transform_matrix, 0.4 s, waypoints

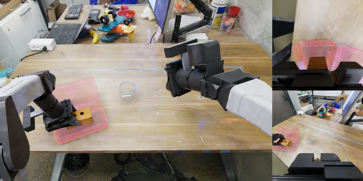R 425 -74 203, 74 40 -55, 47 -88 -1, 0. L 413 269 47, 8 -11 -99, 93 36 4, 45. Camera 14 36 631, 68 0 -73, -2 -100 -1
right matrix: 0.490 0.468 0.736 0.425 0.246 -0.883 0.398 -0.074 0.836 -0.014 -0.548 0.203; gripper: 0.000
left matrix: -0.354 0.932 0.084 0.413 0.925 0.362 -0.114 0.269 -0.136 0.038 -0.990 0.047; gripper: 0.045

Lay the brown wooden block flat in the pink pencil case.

right matrix: 0.490 0.468 0.736 0.424 0.246 -0.883 0.398 -0.074 0.836 -0.014 -0.548 0.203
left matrix: -0.359 0.932 0.047 0.407 0.924 0.362 -0.122 0.268 -0.131 -0.001 -0.991 0.027; gripper: 0.000
